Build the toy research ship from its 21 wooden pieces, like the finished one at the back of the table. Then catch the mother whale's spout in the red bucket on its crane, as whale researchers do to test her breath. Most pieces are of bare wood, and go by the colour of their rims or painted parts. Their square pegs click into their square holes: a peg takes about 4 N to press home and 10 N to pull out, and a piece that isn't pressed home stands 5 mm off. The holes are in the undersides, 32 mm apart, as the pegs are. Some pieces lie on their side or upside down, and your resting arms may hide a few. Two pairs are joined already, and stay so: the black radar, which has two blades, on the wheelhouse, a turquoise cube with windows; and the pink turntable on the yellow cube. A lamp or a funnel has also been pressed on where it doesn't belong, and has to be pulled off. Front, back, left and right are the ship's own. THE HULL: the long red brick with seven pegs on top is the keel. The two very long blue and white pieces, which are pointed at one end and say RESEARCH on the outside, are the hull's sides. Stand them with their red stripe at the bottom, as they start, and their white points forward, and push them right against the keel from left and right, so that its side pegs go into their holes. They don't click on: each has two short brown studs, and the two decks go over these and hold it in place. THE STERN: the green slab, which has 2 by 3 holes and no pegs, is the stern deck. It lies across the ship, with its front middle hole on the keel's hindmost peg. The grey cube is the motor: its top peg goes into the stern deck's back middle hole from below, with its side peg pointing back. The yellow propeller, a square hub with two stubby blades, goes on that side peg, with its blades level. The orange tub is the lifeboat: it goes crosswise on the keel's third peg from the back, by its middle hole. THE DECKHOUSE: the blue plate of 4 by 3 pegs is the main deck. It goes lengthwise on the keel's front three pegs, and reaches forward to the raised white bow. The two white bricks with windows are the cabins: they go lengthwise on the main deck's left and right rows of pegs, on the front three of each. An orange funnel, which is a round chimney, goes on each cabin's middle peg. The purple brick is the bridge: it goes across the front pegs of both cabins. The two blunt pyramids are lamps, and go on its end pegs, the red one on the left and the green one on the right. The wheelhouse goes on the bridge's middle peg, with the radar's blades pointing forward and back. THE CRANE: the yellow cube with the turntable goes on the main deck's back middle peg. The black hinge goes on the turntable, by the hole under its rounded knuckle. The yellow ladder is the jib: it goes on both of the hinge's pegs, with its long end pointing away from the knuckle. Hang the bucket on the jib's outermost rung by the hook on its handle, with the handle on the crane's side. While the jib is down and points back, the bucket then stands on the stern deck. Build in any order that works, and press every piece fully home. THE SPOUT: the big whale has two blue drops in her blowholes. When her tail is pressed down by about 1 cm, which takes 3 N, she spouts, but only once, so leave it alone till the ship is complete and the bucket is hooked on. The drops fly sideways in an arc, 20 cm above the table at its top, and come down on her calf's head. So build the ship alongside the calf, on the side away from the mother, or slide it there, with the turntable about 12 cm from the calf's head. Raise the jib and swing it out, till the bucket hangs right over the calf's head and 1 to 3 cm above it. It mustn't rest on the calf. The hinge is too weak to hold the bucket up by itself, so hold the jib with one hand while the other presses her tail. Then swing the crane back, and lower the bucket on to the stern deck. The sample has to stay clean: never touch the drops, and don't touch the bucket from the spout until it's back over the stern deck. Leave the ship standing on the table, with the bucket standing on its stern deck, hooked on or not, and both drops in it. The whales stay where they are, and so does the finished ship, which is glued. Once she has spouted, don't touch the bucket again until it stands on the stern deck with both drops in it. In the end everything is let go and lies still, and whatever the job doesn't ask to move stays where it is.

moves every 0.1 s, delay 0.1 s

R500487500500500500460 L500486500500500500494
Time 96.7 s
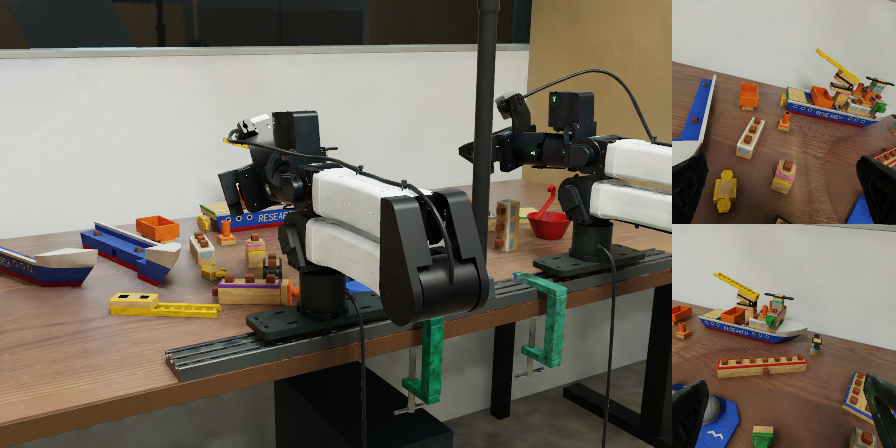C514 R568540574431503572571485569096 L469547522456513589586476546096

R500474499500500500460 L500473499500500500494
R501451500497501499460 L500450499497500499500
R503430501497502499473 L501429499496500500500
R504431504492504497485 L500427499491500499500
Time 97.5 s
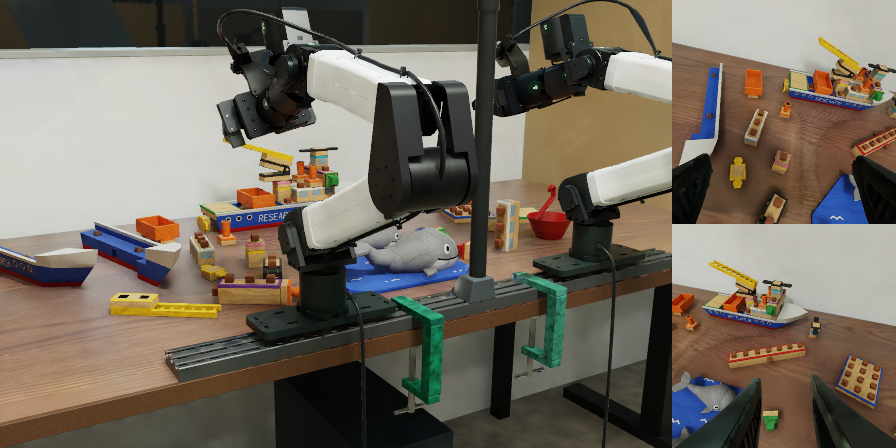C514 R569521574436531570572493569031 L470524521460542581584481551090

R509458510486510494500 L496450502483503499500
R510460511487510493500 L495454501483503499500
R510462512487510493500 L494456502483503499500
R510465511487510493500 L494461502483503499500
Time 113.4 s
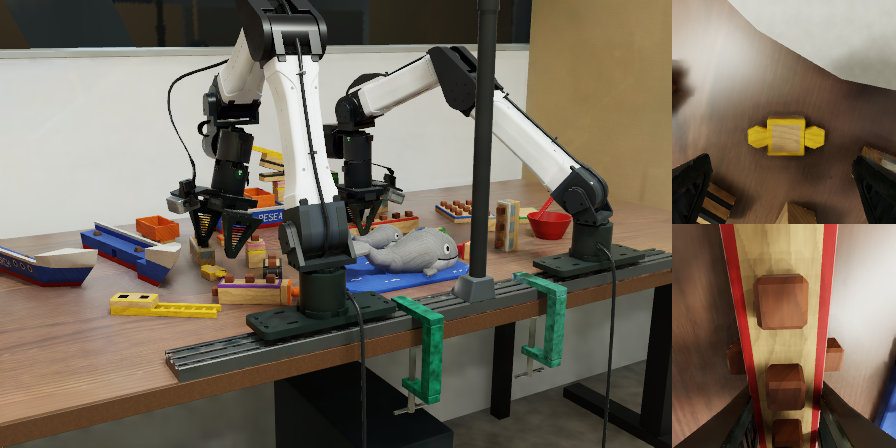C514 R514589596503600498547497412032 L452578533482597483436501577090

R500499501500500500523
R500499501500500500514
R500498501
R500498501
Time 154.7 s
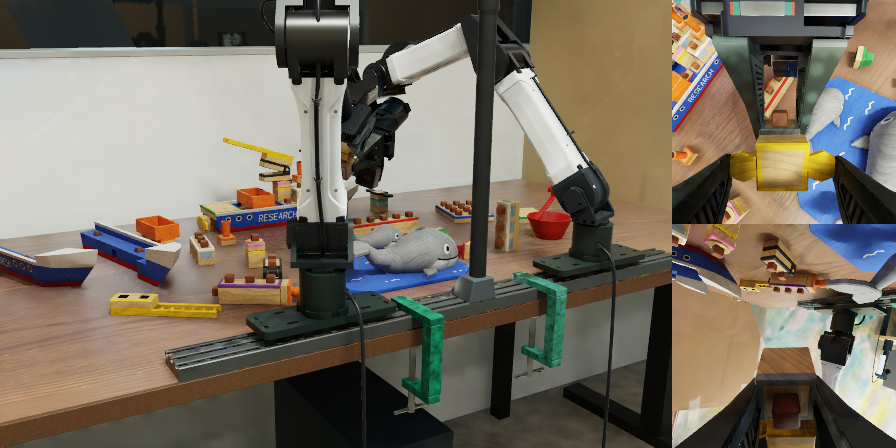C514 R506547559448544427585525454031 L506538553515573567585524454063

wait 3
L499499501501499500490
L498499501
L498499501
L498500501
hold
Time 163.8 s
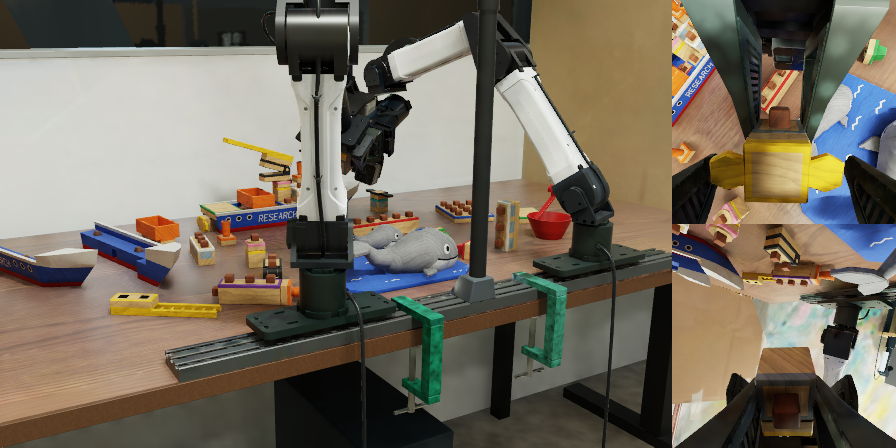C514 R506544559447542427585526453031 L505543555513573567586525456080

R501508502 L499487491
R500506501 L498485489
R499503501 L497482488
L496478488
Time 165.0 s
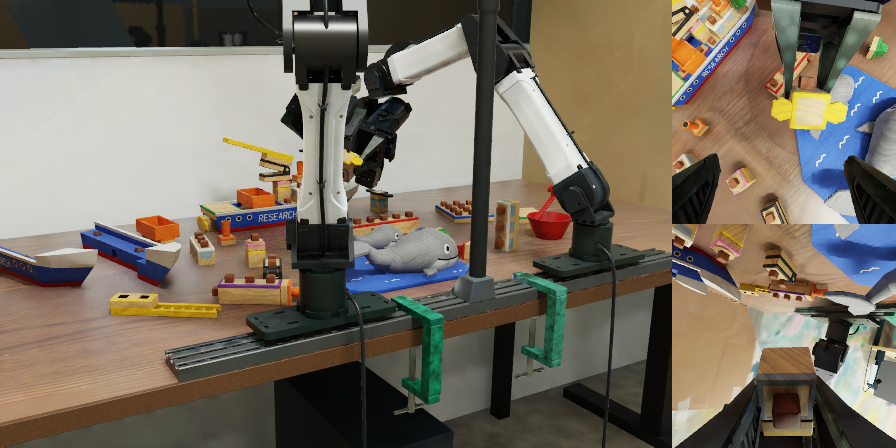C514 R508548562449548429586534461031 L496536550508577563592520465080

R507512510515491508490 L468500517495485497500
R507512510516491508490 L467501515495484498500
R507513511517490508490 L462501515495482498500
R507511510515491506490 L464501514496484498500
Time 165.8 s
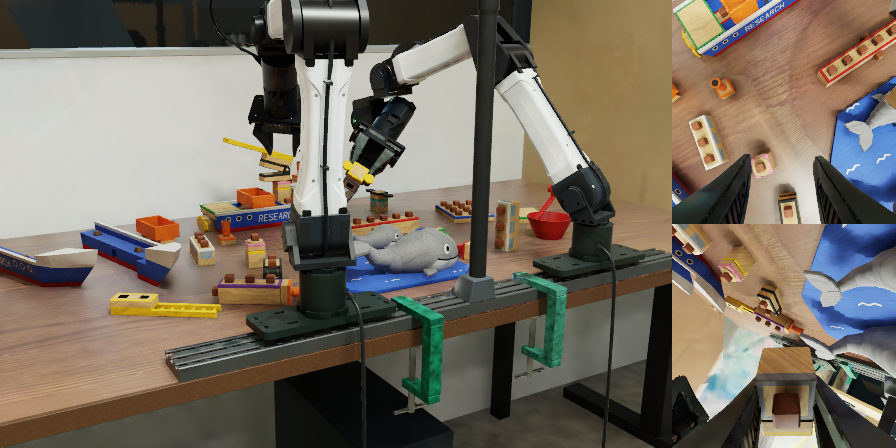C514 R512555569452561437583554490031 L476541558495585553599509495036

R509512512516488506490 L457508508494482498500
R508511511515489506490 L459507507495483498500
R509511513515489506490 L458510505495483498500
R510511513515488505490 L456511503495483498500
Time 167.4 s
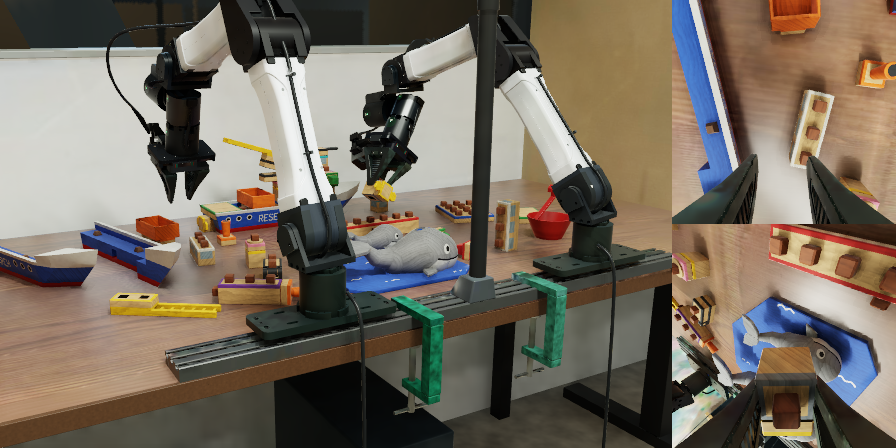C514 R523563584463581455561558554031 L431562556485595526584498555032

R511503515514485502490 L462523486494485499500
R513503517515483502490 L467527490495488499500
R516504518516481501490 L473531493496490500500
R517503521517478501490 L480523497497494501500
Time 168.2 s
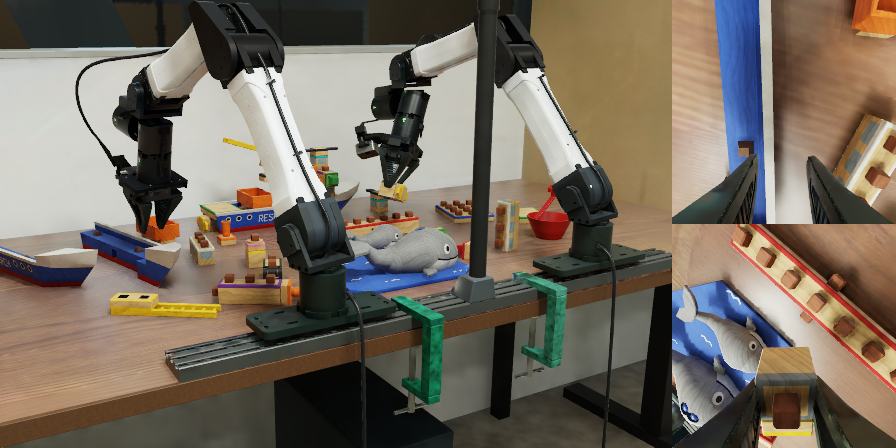C514 R531565595473591469533539586031 L420574552486597518573498568032

R521499522516475497490 L490503498498498502500
R521498523516474497490 L491503498
R522499521515474496490 L494502498
R523499521514474494490 L497500499
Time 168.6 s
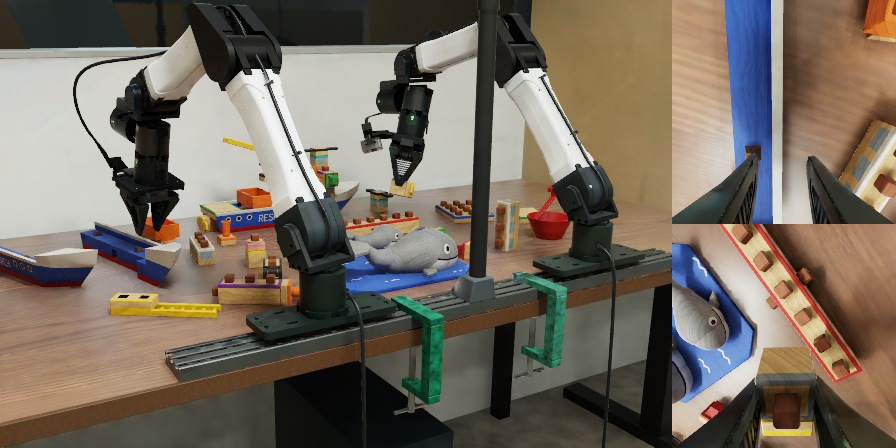C514 R538565603481596480508522597031 L418575552484597517572500569032

R523498521514474493490
R524497521513473493490
R525499520512473492490
R525503521511474491490
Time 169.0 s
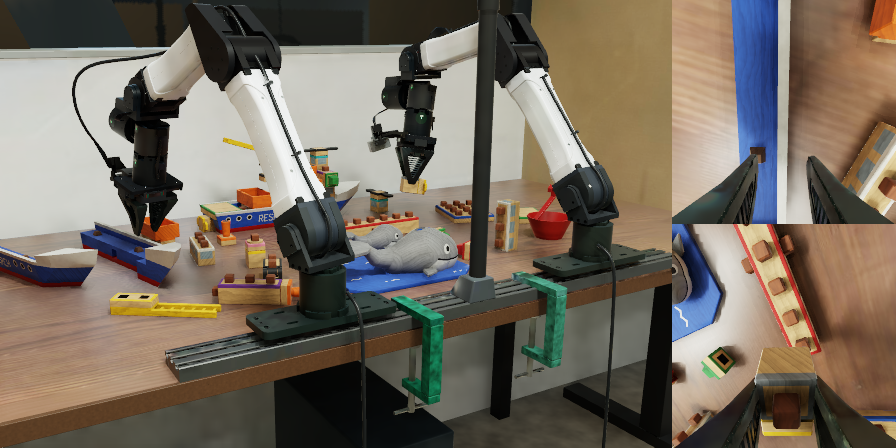C514 R543565609488599487487511598031 L417574552484597516572501569032

R525506521511474490490
R523520518509476491490
R520532516507480491490
R520536506503484490490
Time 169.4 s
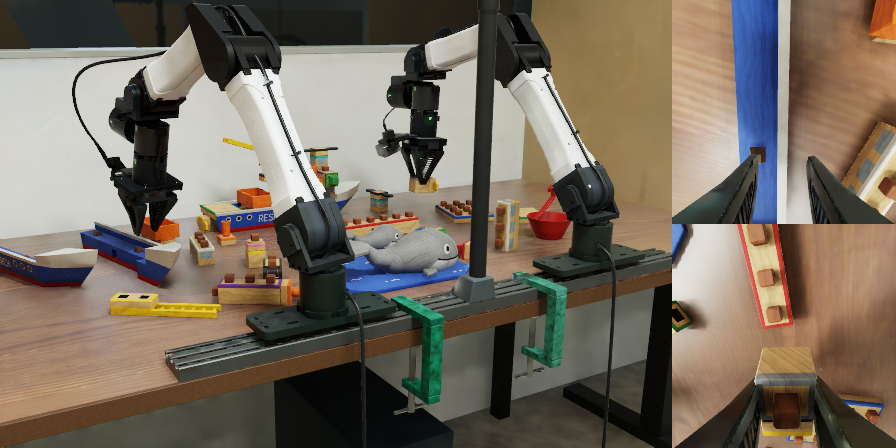C514 R549568617496600499462500592031 L417574552484597516572501569032

R515535499501489492490
R510532496500493494490
R508528494499496495490
R507523494498498495490
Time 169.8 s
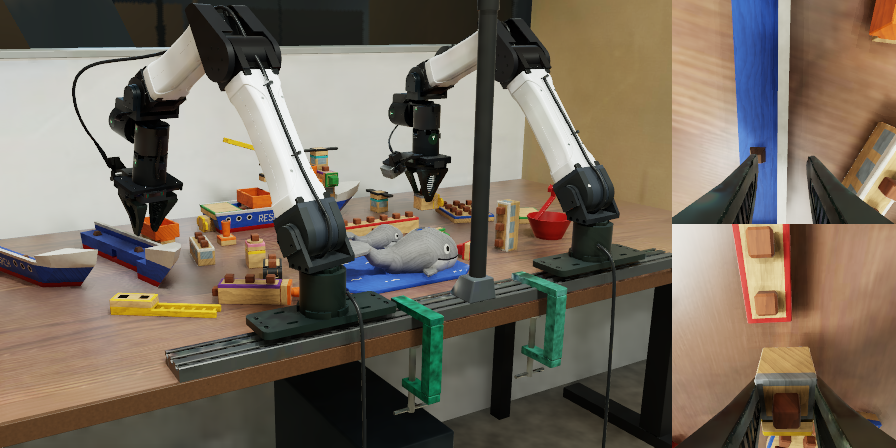C514 R551577618500600501453499588031 L417574552484597516572501569032

R505520493498499496490
R503518493499499496490
R503517492498499496490
R503517491498499496490
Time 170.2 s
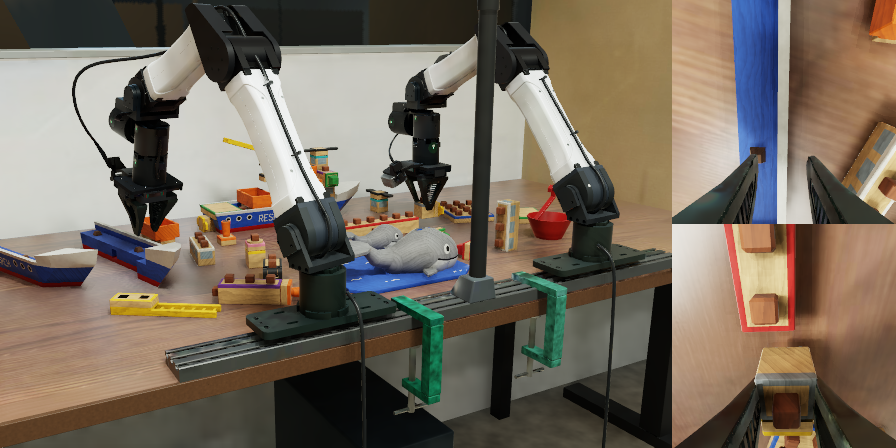C514 R552581618501600500453500588031 L417574552484597516572501569032

R502517492498500497490
R502517491499500497490
R502515491499500497490
R503512491498500496490
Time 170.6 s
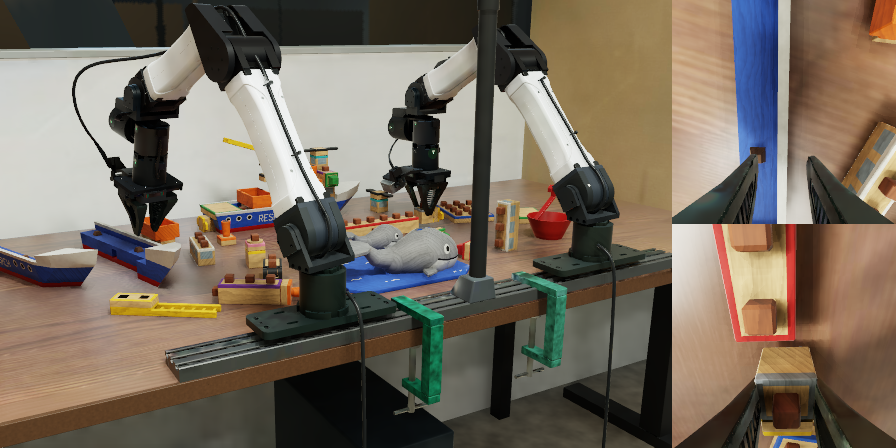C514 R552584618501600501453500588031 L417574552484597516572501569032

R502509491498500497490
R502508492498500497490
R501506492499500497490
R502506493499500497490
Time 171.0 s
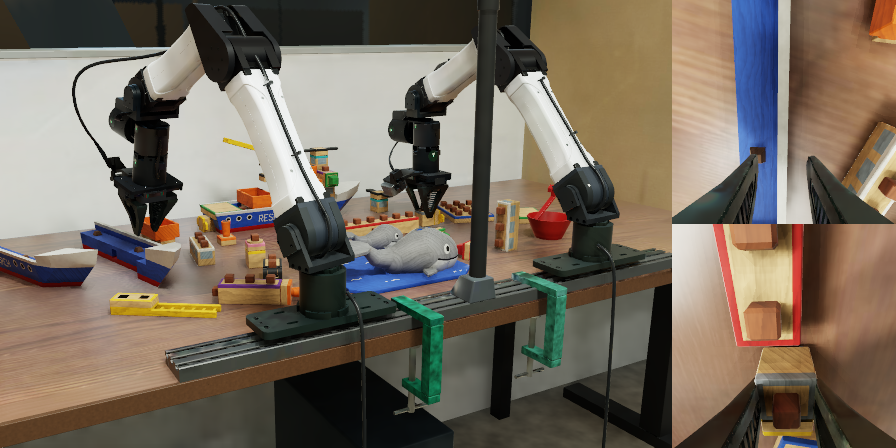C514 R552585618501600500453500588031 L417574552484597516572501569032

R501506493499500497490
R500504495
R500502497
R500501499
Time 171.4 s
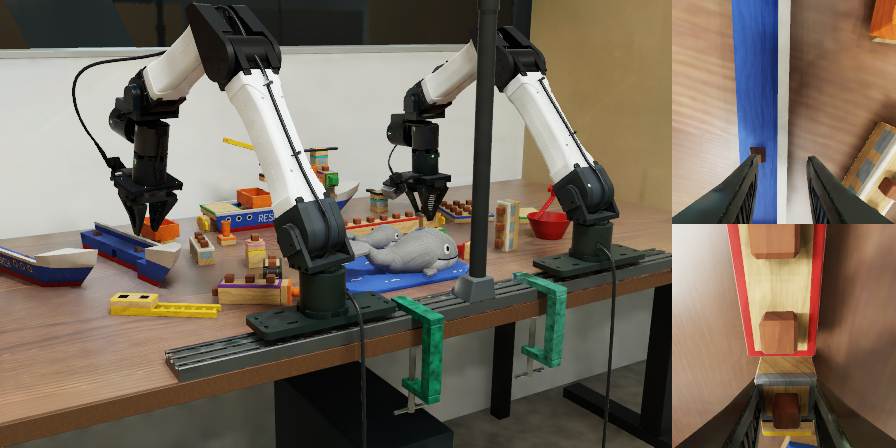C514 R552586616503600499452502588031 L417574552484597516572501569032

R500501500
hold
hold
R498500499 L498503502
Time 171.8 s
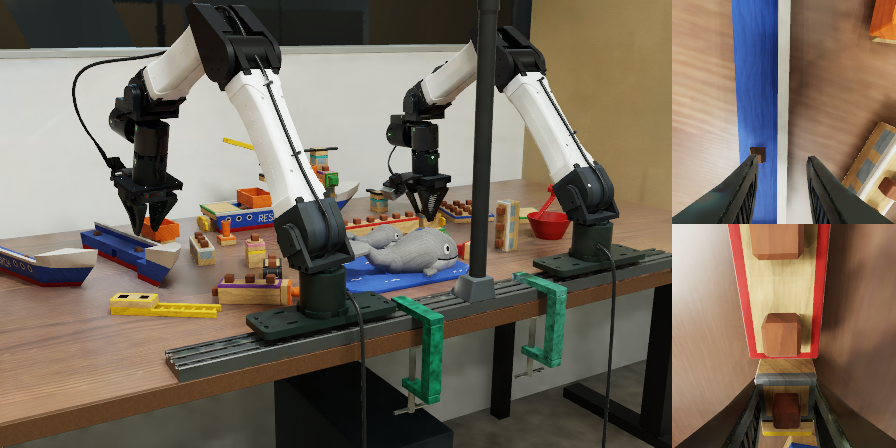C514 R552586616504600499453503588031 L417574552484597516572501569032

R497500498 L496505504501501501500
R495500497 L494507506
R494500497 L494508506501501501500
R494500497 L495509504
R494500497 L496509503
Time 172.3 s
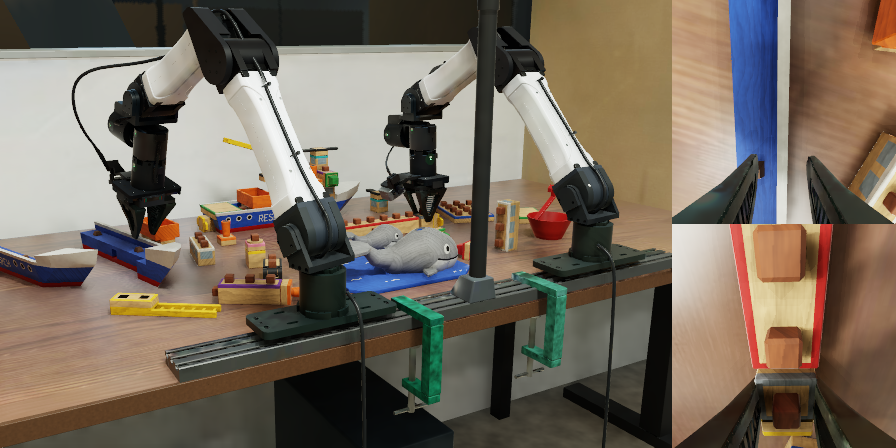C514 R551586615504600499453503588031 L416577553482597518572501569032

R494500497 L497507502
R494500497 L497508501
R494500497 L498509501
R494500497 L498509501
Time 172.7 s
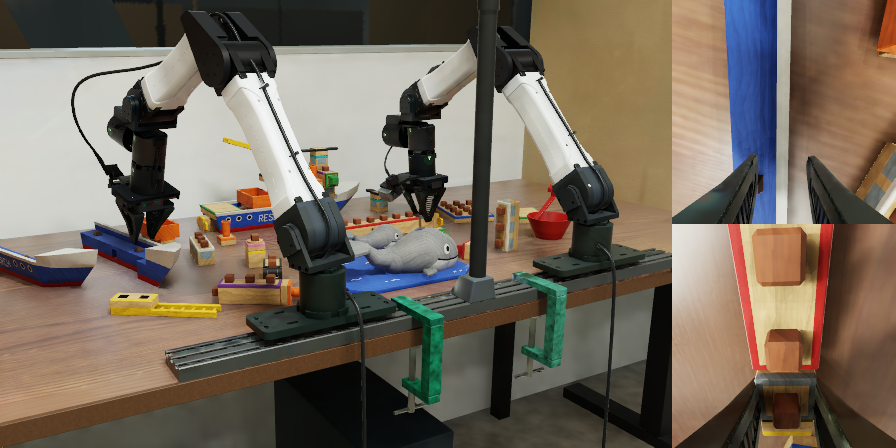C514 R551586615506600500453502588031 L415579554482597518572501569032

R494501497 L499506500
R495501497 L499504499
R494501497 L499502499
R495501497 L499502499
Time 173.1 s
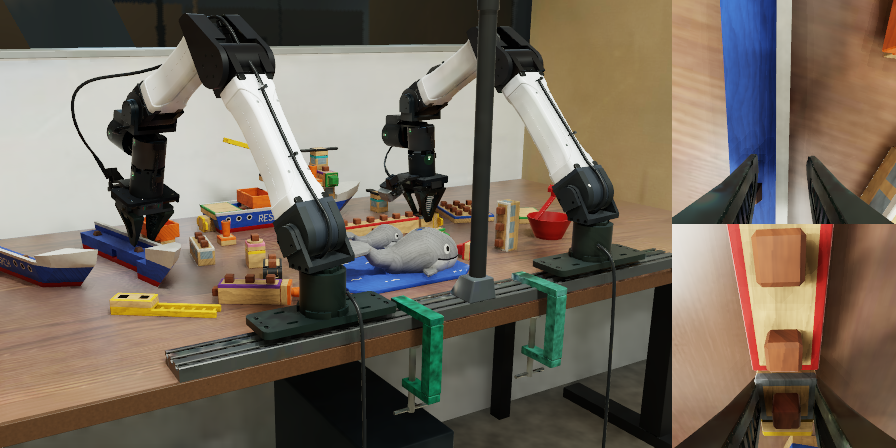C514 R551586615506600500453502588031 L414580555482597518572501569032

R494501497 L499502499
R494501497 L499502499
R494501497 L499502499
R494501497
R495501497
R495501498
R494501497
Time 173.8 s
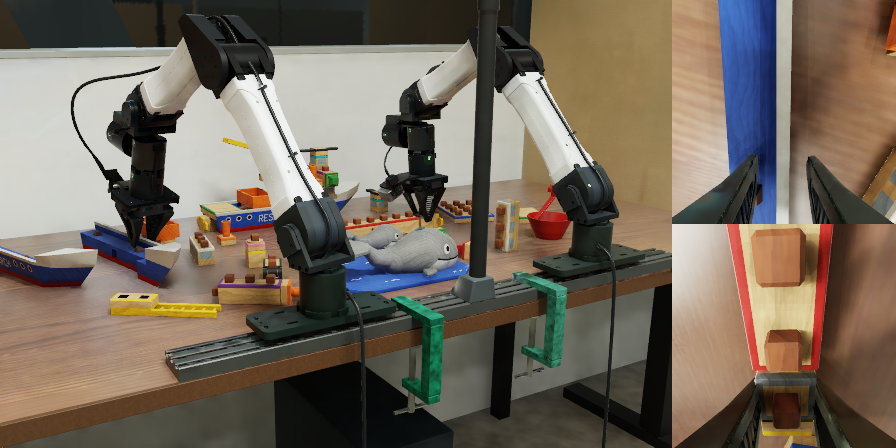C514 R551586615506600500453502588031 L414581554482597518573501569032

R494501497
R494501497
R498497499
R501493500
R501493501499500503490
R500492502499499504490
R499492501498499505490
R498492500498499506490
R496493500498499506490
R495494499498499505490
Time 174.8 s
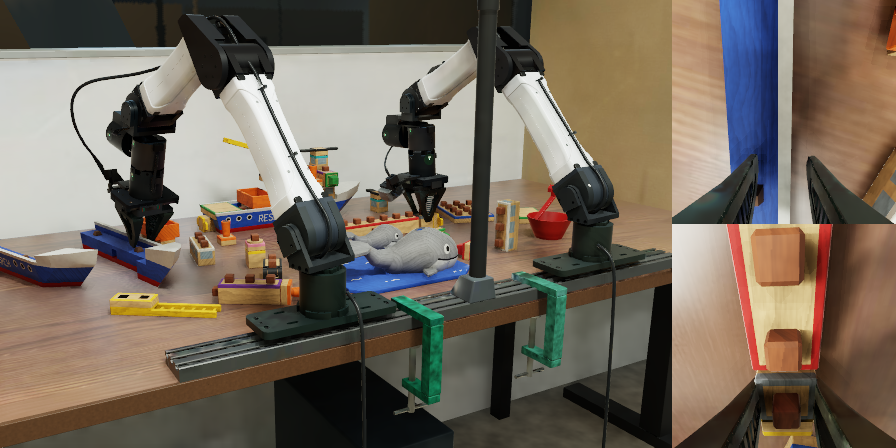C514 R551586615505600500453502588031 L414581554482597518573501569032

R496495498499499504490
R496496499499499503490
R497496499
R497496499
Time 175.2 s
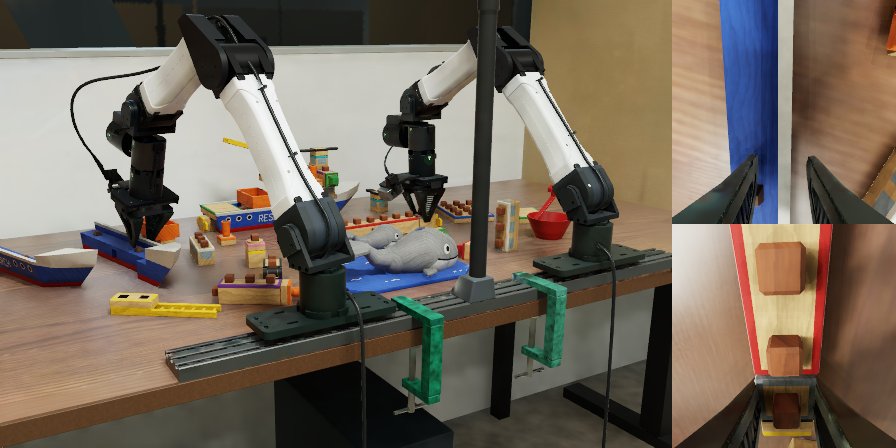C514 R550586615503600499453503588031 L414581554482597518573501569032

R496497499
R496497498
R496498498
R496499499
R496499498
R496499498
R496499498
R496499498
R496499498
R496499498
R496499498
R496499498
R499496500
R501493501500500501490
R501493501
R503492503
R503492503501500500490
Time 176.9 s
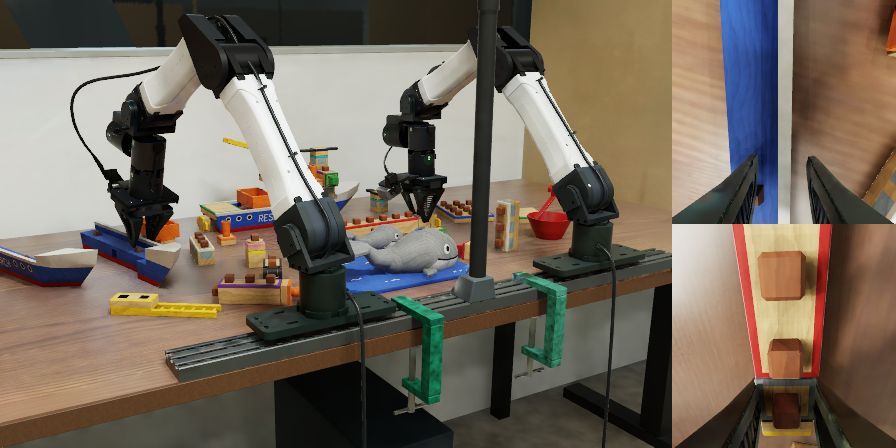C514 R549586614501600498453503588031 L414581554482597518573501569032

R503492504
R502493504
R501494504
R501495504
R501496504
R500496503
R500497503
R500498502
R499498501
R499499501
R499500501
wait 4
R500500501501500500524 L500500500500500500468
R500500501501500500524 L500500500500500500468
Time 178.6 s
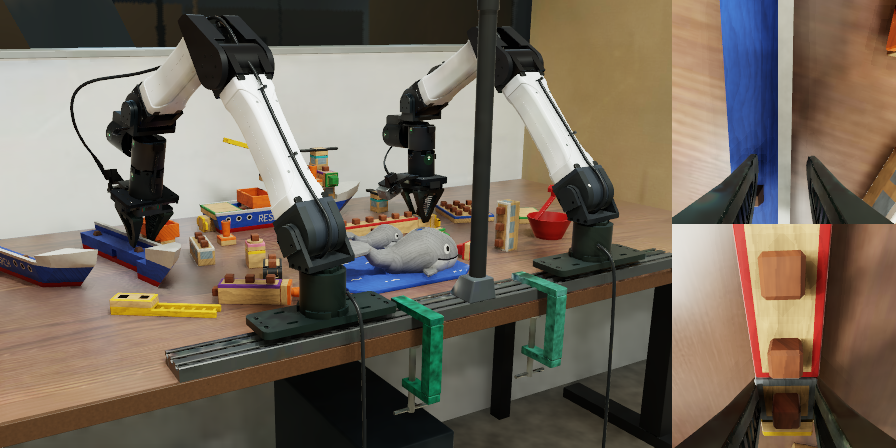C514 R549586614501600498453503588035 L414581554482597518573501569020

R501500500500500500514 L500500500500500500491
L500500500500500500494
L500500500500500500494
L500500500500500500493
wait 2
R501495501 L500493501
R500491501 L500486501
R500487502 L500472501
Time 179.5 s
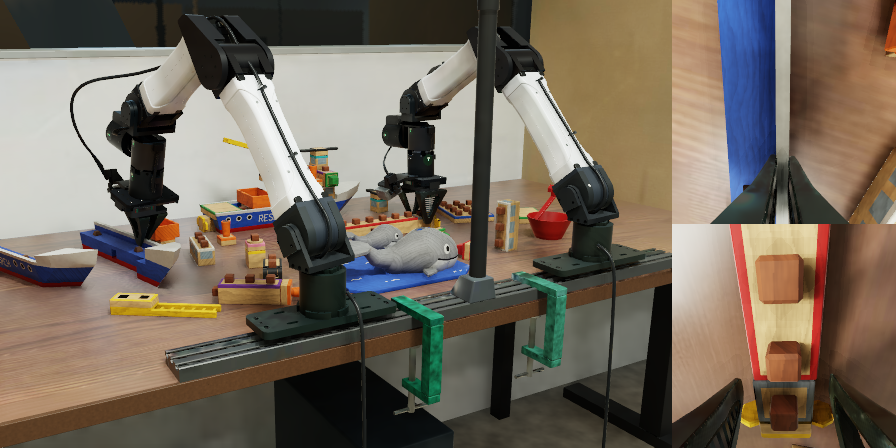C514 R549586614501600498453502588054 L414580554483597518573500569007

R498483504 L499460502
R496479506 L500450508503502503493
R495476509504500502500 L501444514505504505493
R495476508504500502500 L505442516506506506493
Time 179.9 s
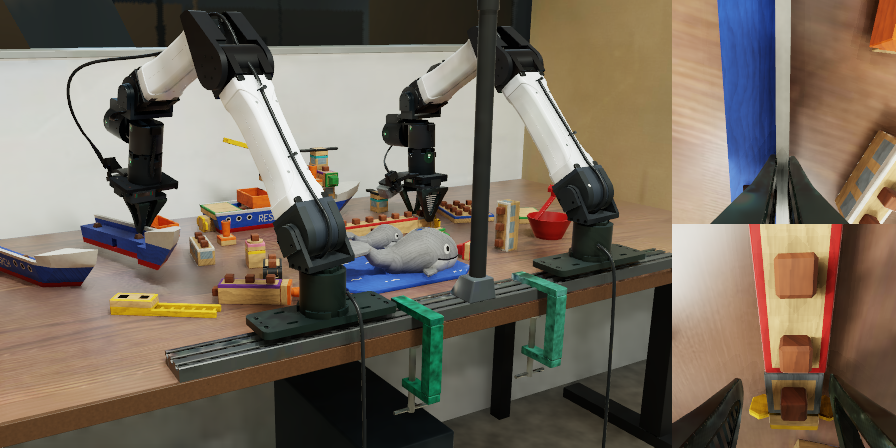C514 R550585613502600496453505588054 L415572554486598515573500569007

R496472508504500502500 L510439519507509507493
R496467509504501502500 L516436523508512508493
R496463510505501503500 L521432526509514509493
R495467510505501503500 L517439522509511508493
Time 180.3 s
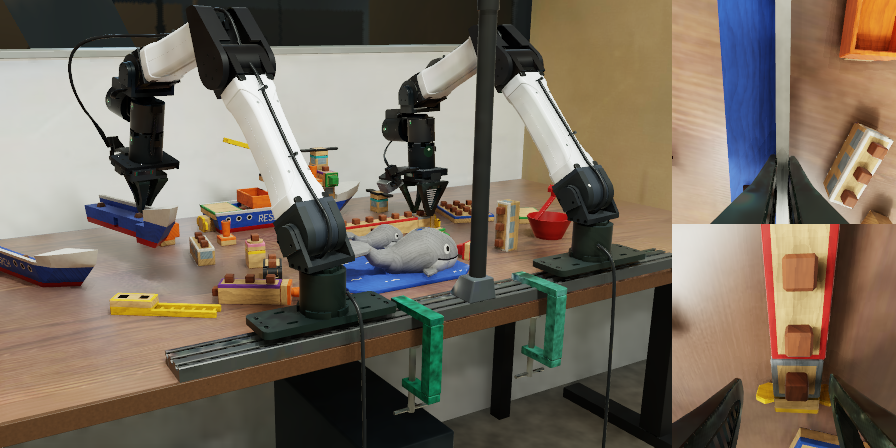C514 R550581613503600494453507588054 L416564557485598516577501564007

R501468512505505503500 L519437520510512508493
R506469513505510503500 L521436519510513508493
R509467514505513503500 L526433521510515509493
R508470515505511503500 L523440519510512508493
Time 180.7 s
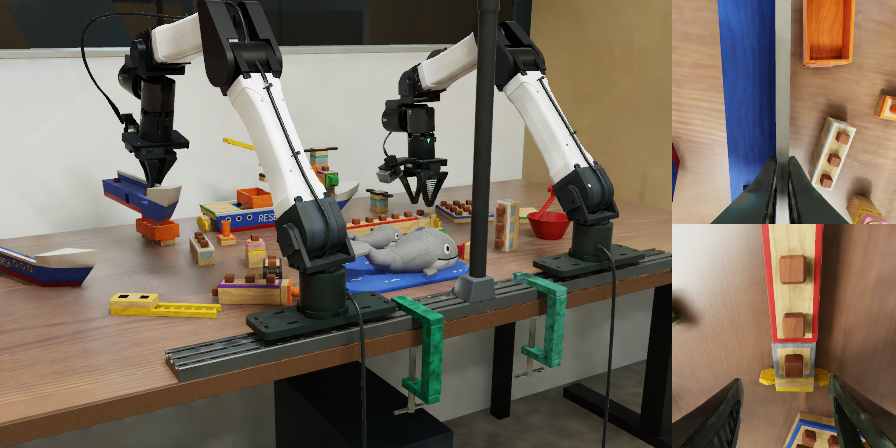C514 R550577613503600494456507590054 L420555562484597520583502556007

R510473517506513503534 L525437517511513508493
R513478516505516503534 L527436514510513508493
R516479516504518502516 L531432515511515509493
R513480514504515502500 L526439513511512508493
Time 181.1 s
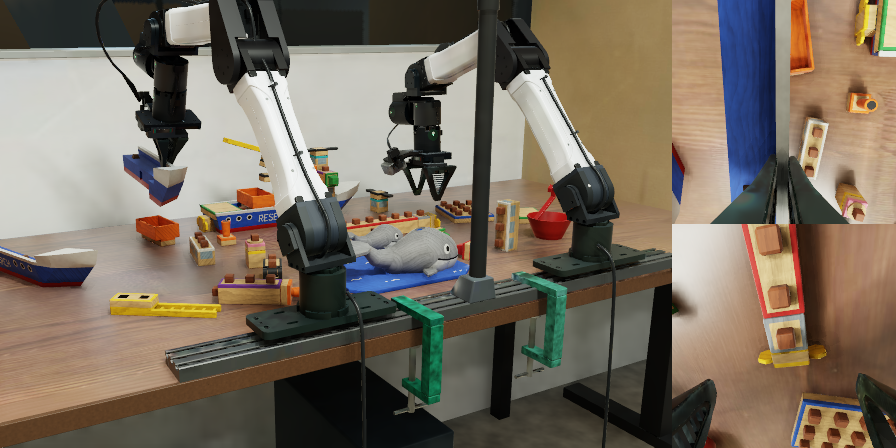C514 R554573616502600495470505595087 L426545567483595526589503546007

R513481514505515502500 L530438512511513508493
R513482515505516502500 L533439509510514507493
R517483516505518502500 L538436510510517508493
R514484514505515502500 L531443509510514507493
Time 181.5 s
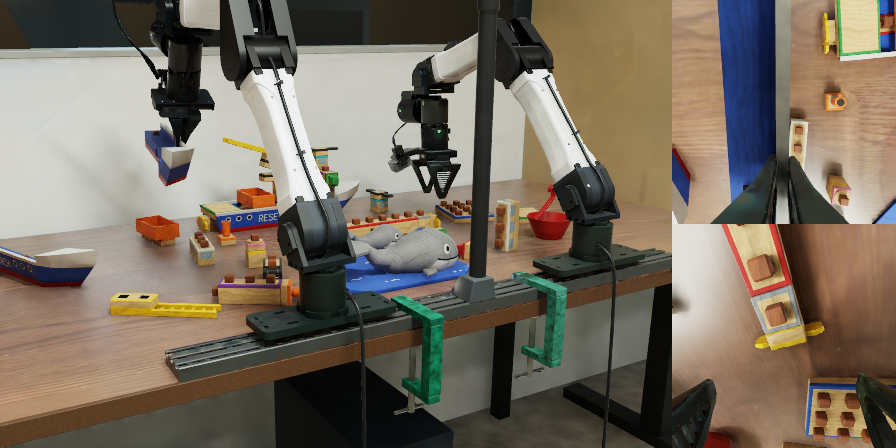C514 R558573618502600495481505598087 L432537570483594531593504537007

R515485514505516502500 L535445509511515507493
R517486513504518502500 L539448508510517507493
R519488513504518502500 L543450507509518507493
R522490513504521502500 L549451509509521507493
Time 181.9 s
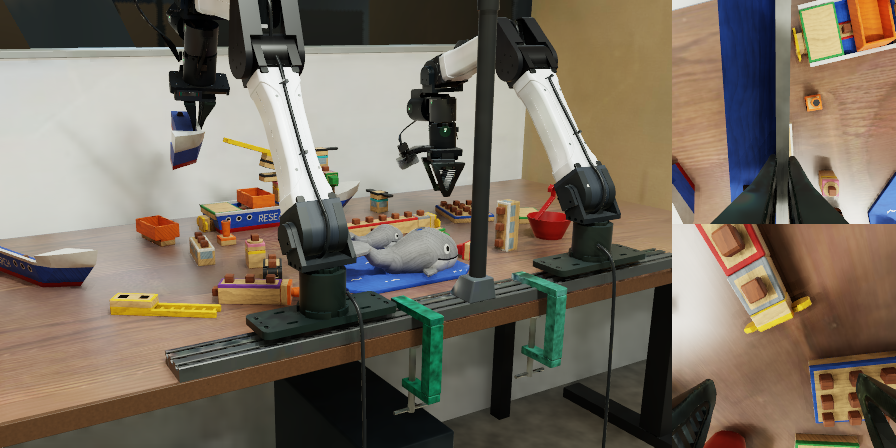C514 R562572620501600496496504600087 L440530574485592536597507524007

R523490513503522501500 L552452509509522506493
R520490510503520501500 L545456506508520506493
R521491511503521501500 L546460506508521505493
R523492511503522501500 L548464505508522505493
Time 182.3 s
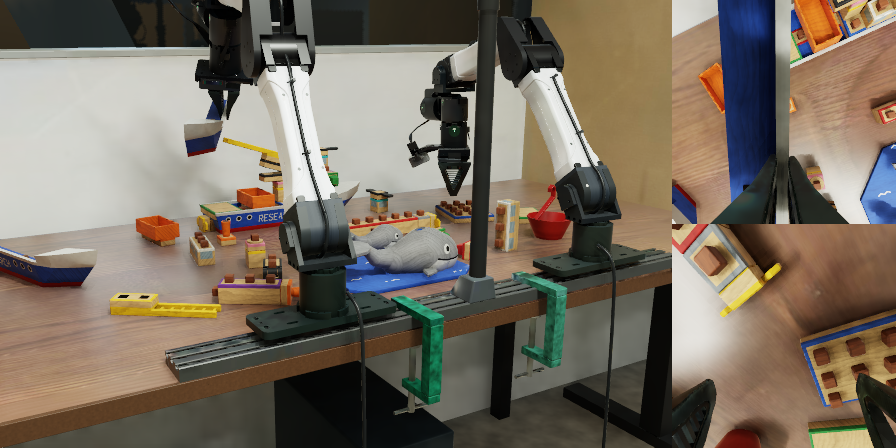C514 R568573623501600497515503599087 L452526578490591539599509506007

R520492510503519501500 L543467503507519505493
R522492510503520501500 L547467502507521504493
R523492510503522501500 L549468501507522504493
R520492508503519501500 L543467500508519504493
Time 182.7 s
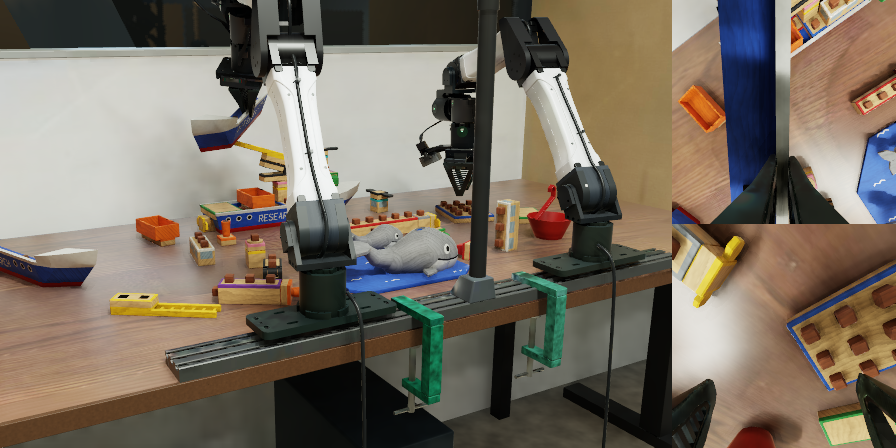C514 R575573625501600496536503593087 L464526581496592540598511485007

R522492509504521501500 L546470501508520503493
R523492508504522501500 L549472500507522503493
R521491508504519501500 L543474498507519503493
R522490508504520501500 L545480498506520502493
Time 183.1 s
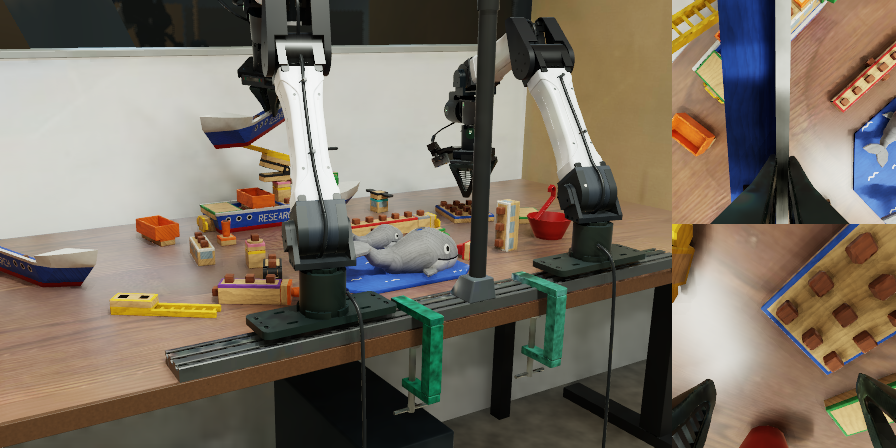C514 R581574626500600497551503586087 L474525584501592540594513469007

R522490508504521501500 L545488497504521502493
R521490507503519501500 L542491497503519501493
R522491507503519501500 L543498497502519501493
R521491507503519501500 L541506498501519500493
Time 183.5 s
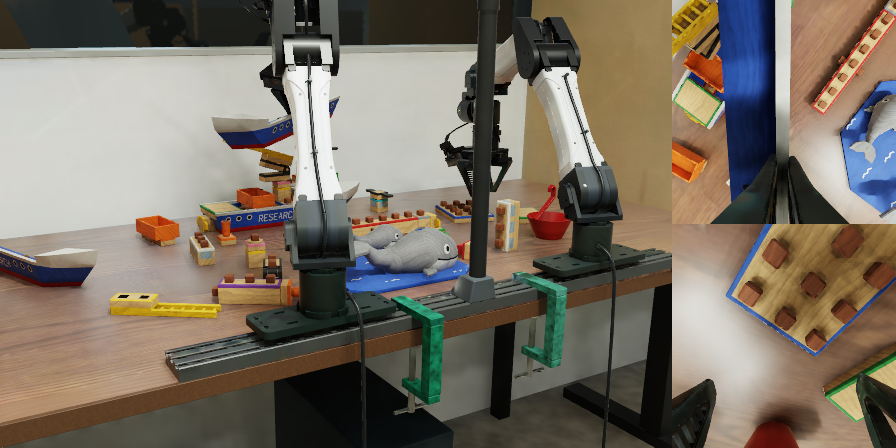C514 R587575628500600497566502575087 L485527585506592539587514453007

R521492506503520501500 L541514497499519500493
R522492506504520501500 L540517496499518500493
R522493505504520501500 L539521496498517499493
R522491505504520501500 L537525494497516499493
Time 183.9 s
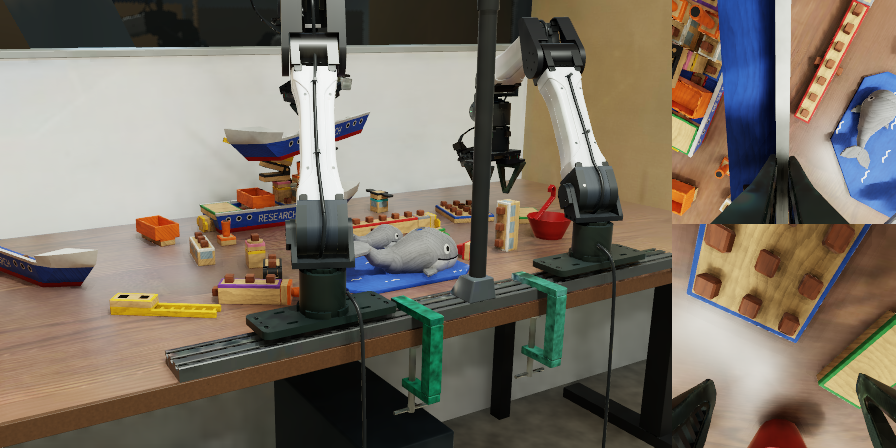C514 R593576628500600498580501560087 L496537586511594534577513438007

R516490505503516501500 L528515494498512499493
R516490505503516501500 L528518493498513499493
R517490505504516501500 L530523492497513499493
R521491504504518501500 L535531489495515498493
